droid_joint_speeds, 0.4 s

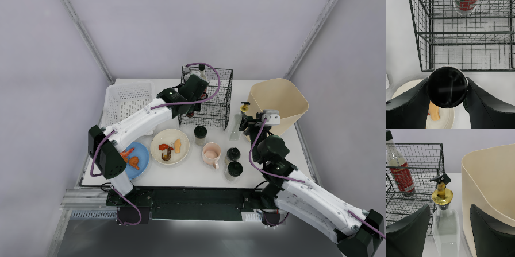R joints 42 41 25 23 41 -3, 279 -206 277, 99 1 11, 1 -100 -3, 50. L joints -46 100 96 -43 -31 -27, 366 38 238, 78 -5 -62, -9 -100 -3, 42. Camera -123 10 837, 51 2 -86, 2 -100 -1

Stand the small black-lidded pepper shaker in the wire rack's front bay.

[0.01, 0.00, -0.01, 0.02, 0.01, -0.01, 0.42, 0.09, 0.15, 0.07, 0.07, 0.04, 0.06, 1.00]
